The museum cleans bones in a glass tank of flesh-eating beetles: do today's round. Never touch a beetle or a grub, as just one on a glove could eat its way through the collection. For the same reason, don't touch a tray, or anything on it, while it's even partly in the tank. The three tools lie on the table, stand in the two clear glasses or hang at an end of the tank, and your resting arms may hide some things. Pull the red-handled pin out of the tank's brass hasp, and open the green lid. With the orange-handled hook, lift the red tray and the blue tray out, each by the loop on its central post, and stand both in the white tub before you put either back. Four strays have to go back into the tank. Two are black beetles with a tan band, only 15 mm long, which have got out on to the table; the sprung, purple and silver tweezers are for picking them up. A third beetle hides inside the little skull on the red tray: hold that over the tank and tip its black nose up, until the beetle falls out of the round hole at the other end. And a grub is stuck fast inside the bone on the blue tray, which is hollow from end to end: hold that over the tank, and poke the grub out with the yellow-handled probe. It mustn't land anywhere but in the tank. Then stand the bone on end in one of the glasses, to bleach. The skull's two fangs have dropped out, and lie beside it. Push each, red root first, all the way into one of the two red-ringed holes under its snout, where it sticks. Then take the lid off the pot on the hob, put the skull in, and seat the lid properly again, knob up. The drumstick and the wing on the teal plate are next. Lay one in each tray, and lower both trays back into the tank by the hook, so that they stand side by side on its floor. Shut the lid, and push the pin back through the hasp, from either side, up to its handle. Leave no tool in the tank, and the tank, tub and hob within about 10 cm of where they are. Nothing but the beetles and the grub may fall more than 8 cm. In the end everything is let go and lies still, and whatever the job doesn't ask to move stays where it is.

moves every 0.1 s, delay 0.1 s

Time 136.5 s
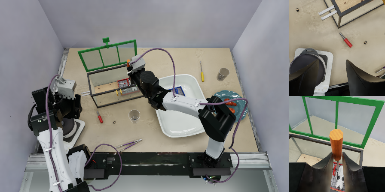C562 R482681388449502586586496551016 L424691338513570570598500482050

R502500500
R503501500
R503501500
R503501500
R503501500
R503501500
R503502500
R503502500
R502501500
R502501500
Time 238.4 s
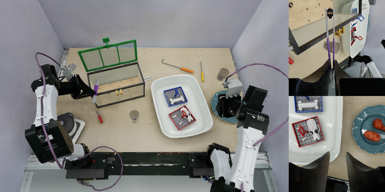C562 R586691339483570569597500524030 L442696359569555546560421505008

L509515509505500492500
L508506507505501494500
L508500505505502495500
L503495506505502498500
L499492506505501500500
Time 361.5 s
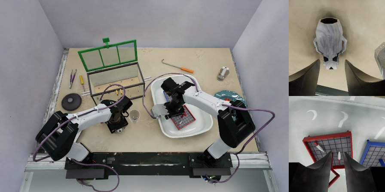C562 R540730344482598491464502593023 L467742328492599515586499551045

R497497504 L497501500
R497497504 L498501500
R497497504 L498501500
R497497504 L498501500
R497497504 L498501500
R497497504 L498501500
R497497504 L498501500
R498497503 L498501500
R498498502 L498501500
L498500500
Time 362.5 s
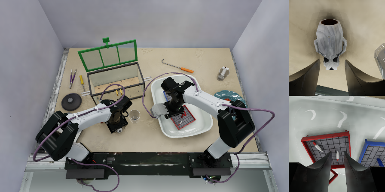C562 R540729344482598492463501593023 L467742328492599515586499551045

L498500500
L498500500
L498500500500500501460
L498500500500500501460
L498500500500500501466
L498500500500500500473
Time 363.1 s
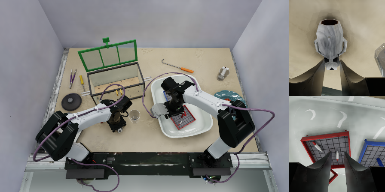C562 R540729345482598492463501593023 L467742329492599515586499551027

L498500500500500500473
L499500500500500500473
hold
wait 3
R509499487498496499500 L498490498500498500490
R518497475497491498500 L497479497500497500490
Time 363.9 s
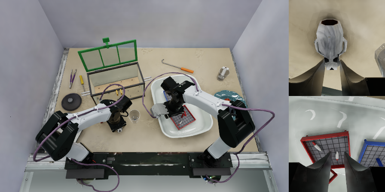C562 R540729345482598492463500593023 L466742329492599515586499551027

R526493462498480497500 L497463497501497500490
R532490452498472496500 L499450499501497499490
R534490451499466494500 L499449499501497499490
R535494454498463493500 L496456495
R525507469498467492500 L492474491498498502490
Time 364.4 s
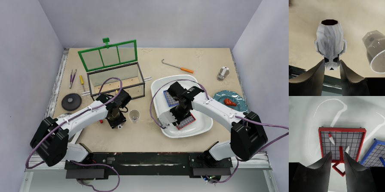C562 R546725335482598491443497582023 L468729330494598518586496551027

R517518485499473492500 L492486491497498502490
R505519503500482493500 L495494494498499502490
R498517515502488495500 L499497499499501501490
R497511514503493497500 L501497501
R498504511504496498500 L501497502
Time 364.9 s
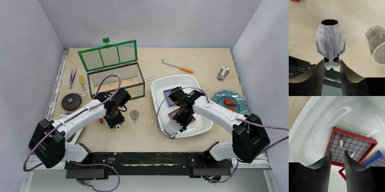C562 R549729333489598486424501565023 L466725328492599515586499551027

R502499507504498498500 L501497502
R504499505503498497500 L502497502
R505499504502498496500 L502497502
R506499503502499496500 L502497502
R506500502502499496500 L502497502
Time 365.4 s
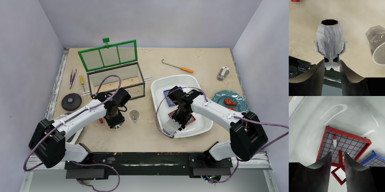C562 R547729335488599488423498564023 L466725328492599515586499551027

R507501500501499496500 L502496502
R507501500501499496500 L501497502
R506501500501499496500 L500498501
R506501500501499496500
R506501500501500496500
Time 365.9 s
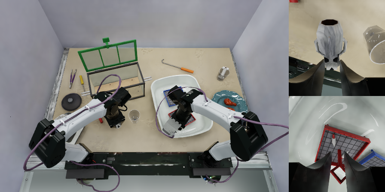C562 R547729335488599489423498563023 L467725329492598516586499551027

R506501500501500496500
R506501500501500496500
R506501499501499497500
R506501499501499497500
R505501499500500497500
R505501499
R505501499
R505501499
R505501499
R505501499
R505501498
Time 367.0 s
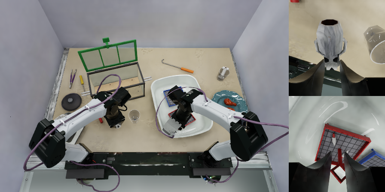C562 R548729336489599490423498563023 L466725329492599515586499551027

R504501498
R503501498
R503501497
R503502497
R502502497
R502501497
R507512489497498497500
R511523481495497495500
R512527480495496495500
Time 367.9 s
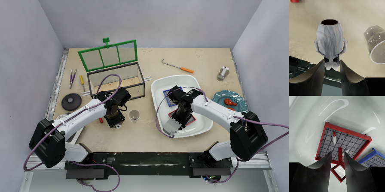C562 R548729336491599490423499563023 L466725329492599515586499551027

R509526483496496497500
R499510500501497501500
R492498512504499504500
R493496511504499503500
R494496509503499502500
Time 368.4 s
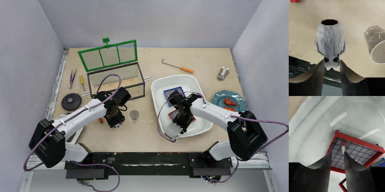C562 R550734333493599488421502561023 L466725329492599515586499551027

R496499504
R498500502
R499500502
R499500502
R499500502
R498500502
R499500502
R499500502
R499500502
R499500502
R498500502
R499503501
R499506501
R500510501
R500513500
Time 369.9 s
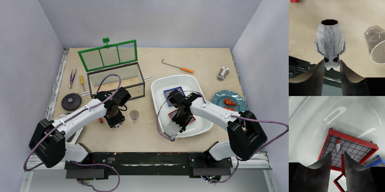C562 R549734335491599490421499561023 L466725329492599515586499551027

R502515499
R503516497
R503513497
R503510496
R503507496
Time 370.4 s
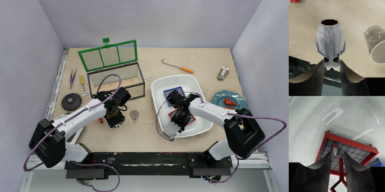C562 R548737336491599491421499561023 L466725329492599515586499551027

R504506495
R504506495
R504506494
R505506494
R505506494
R505506494
R505506494
R505506494
R504505495
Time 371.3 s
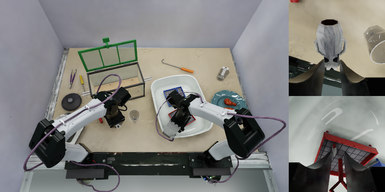C562 R548738336491599491421498561023 L466725329492599515586499551027

R503504497
R502503497
R503503497
R503503496
R503503497
R503503497
R503503496
R503503496
R502503496
R503503497
R503503497
R503503497
R503503496
R502503496
R503503497
R503503497
R503503497
R503503496
R503503496
R503503497
R502503498
R502502498
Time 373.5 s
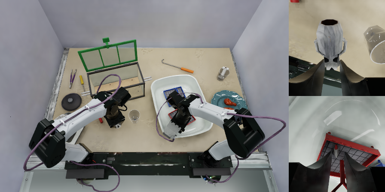C562 R549738335491599490421499561023 L466725329492599515586499551027

R502503497499500500477
R502503497499500500477
R502502497499500500485
R501502497499500500493
R501502497499500500493
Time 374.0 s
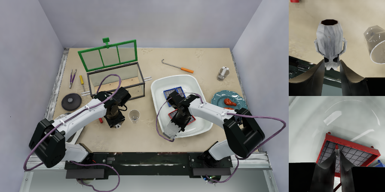C562 R549738335491599490421499561007 L466725329492599515586499551027

R501502497499500500493
R502502497
R502502497
R501502497
R501502497
R501502497
R502502497
R502502497
R501502497
R501502497
R501502497
R501502497
R501502497
R502502497
R499484501501500501493 L510494502504499495490
R496466505503500503493 L520487504507498489490
R497448504503500503493 L532483504511498482490
R496432504504500503493 L542480504513498476490
R497427500501503504493 L558473508516499468490
R501429492496505503493 L567470510518500463490
R498438497489511505493 L573470513519500460490
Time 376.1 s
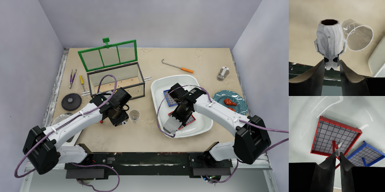C562 R546721338487599496421492560007 L477718332511595530583474550028

R493444504484516507493 L577467515520500457490
R487453514480522511493 L575470519521499458490
R481460519477525514493 L572471521521498459490
R480471516478524515493 L568472520521499460490
R480479512480522515493 L564470520521499461490
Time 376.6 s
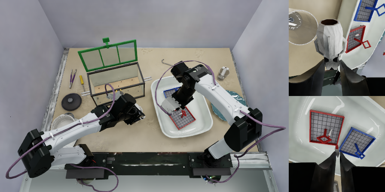C562 R542702348475596487435493576007 L499712337545574550564434539028

R483495503484517512493 L559470519520499464490
R485506499487513510493 L554469516519499465490
R479507495490510509493 L543468512516499470490
R471506494492508508493 L533468509514499474490
R467490495498506509494 L521471505510499480490
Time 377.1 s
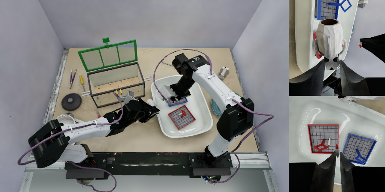C562 R538703350463590477449501586007 L517709343563547561540412526028

R464474495503504510494 L513476501507500485490
R472472496504503509494 L508481500505502491490
R480473499504503509494 L507485500504503495490
R493489500501503504494 L506488499503503497490
R502504499498502499494 L507489497503504497490
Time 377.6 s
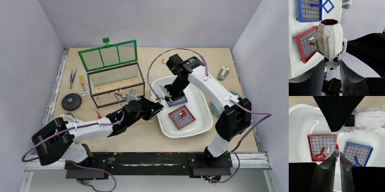C562 R531702349460589477452500588007 L521704345567537565531407521028

R502504499 L507488497503504496490
R502503499 L507489497503504496490
L507489497503504496490
R499499502 L507489497503504496490
R499499501 L507488497503504496490
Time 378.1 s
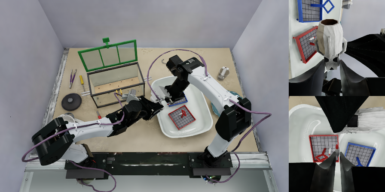C562 R532703348461589476452502588007 L521704345567537565532407520028

R499499501 L506488497503503496490
R499499501 L506488497503503496490
R499498502 L507488497503503496490
R499498502 L507488497503504496490
R499498502 L506488497503503496490
R498498502 L507488497503503496490
R498498502 L507488497503503496490
R499498502 L506488497503503496490
R499498502 L506488497503503496490
R499498502 L506488497503503496490
R499498502 L507488497503503496490
R499498502 L506488497503503496490
R499498502 L506488497503503496490
R499498502 L506488497503503496490
R498498502 L506488497503503496490
R499498502 L506488497503503496490
R499498502 L506489497502503496490
R499497502 L505490498502503496490
R499497502 L503492499501502497490
R499497502 L503494499
R498497502 L502496498
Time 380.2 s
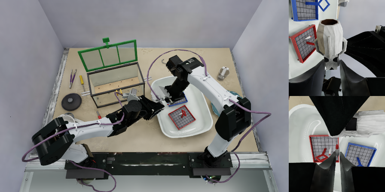C562 R532704348461589476452503588007 L522703344569534564530406518028

R498497502 L502496499
R498497502 L502496499
R499497502 L501496499
R499497502 L502496499
R499498502 L501497499
R498497502 L501496499
R499497502 L501496499
R499497502 L501497499
R499497502 L501497499
R498497502 L501497499
R498497502 L501497499
R498497502 L502497499
R499498502 L501497499
R499498502 L501497499
R499498502 L501498500
R499498501 L501498500
R495500497500499501494 L500498500
R492502492 L500498500
R494502494 L500498500
R497502495 L501498500
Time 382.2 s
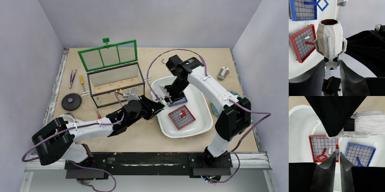C562 R531703348460589476453503588007 L522702344569533564529406518028

R499502495 L501498500
R500502495
R500502495 L501498500
R500502495 L501498500
R500502495
R500501495
R499499496
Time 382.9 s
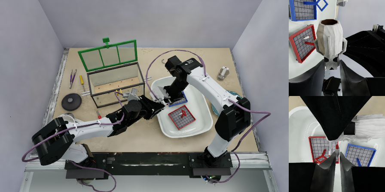C562 R531704348460589476453503588007 L522702345569533564529406518028

R499498497
R499497498
R499497498
R499497498
R499497498
R499497498
R498497498
R498497498
R499497498
R499497498
R499497498
R499497498
R499497498
R499497498
R498497498
R498498499
R498499499
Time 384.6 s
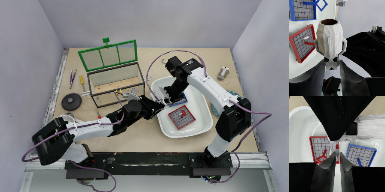C562 R531704347460589476453503588007 L522702345569533564529406518028

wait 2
R498499499
R497499498499500502494
R494498496498500504494
R491496495496500506494
R489495494495500507494
R487494493495500508494
R490495495496500507494
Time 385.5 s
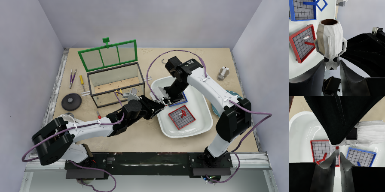C562 R529703346457586474452503588007 L522702345569533564529406517028

R493497497498500505494
R493497497498500503494
R490495495498501503494
R487494493498501503494
R485493491498500503493
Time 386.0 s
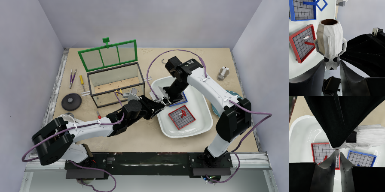C562 R528703345455585473453503588007 L522702345570533564529406518028

R485493492499499503493
R485493493499499505493
R485492493499499506493
R485492493498499506493 L500498500
R485491493498499507493 L500498501
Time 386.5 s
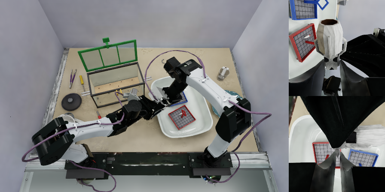C562 R528703345457586473454505589007 L522702344570534563529406518028

R485492493498498507493
R485492494499498507493 L500498501
R485492493498498507493
R485492493498498507494
R485492494498498507494
R485491493499498507494 L499498501
R485492493498498507494 L500498501
R485492493498498507494
R491493497498499507494
R496495500498500507494
R500496502498500507494
R504498504498500507494
R505496503499499506494
R508495503499499504494
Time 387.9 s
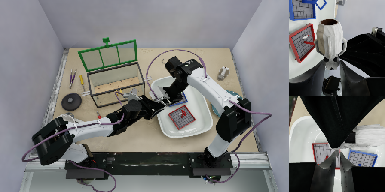C562 R528703345454585473454504589007 L522701344570532563528406517028

R505495501500498502494 L498502500
R502495498 L498503500
R500496497 L498503500
R501496498 L499503499
R501496499 L499503499
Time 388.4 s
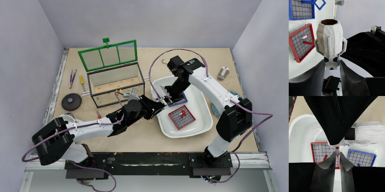C562 R529703346453584473454503589007 L523701344570532563528405517028

R501496499 L499503499
R501496499 L498503500
R501496499 L498503500
R501496499 L498503500
R501496499 L499503500
R501496500 L499503500
R500497501 L499503500
R500497501 L499503500
R500497502 L498503500
